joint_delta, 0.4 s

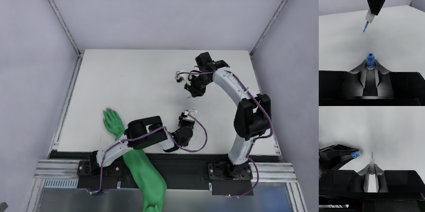R joints 19 105 89 -57 -21 -56, 358 -142 125, 15 43 -89, 98 -20 6, 15. L joints -72 139 64 70 -60 -2, 299 -121 25, 98 -20 -3, -21 -98 -5, 21. Camera -176 12 933, 49 2 -87, 2 -100 -1

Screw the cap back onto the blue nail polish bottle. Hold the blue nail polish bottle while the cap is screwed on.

R600553598341649540485 L496503510493492489479
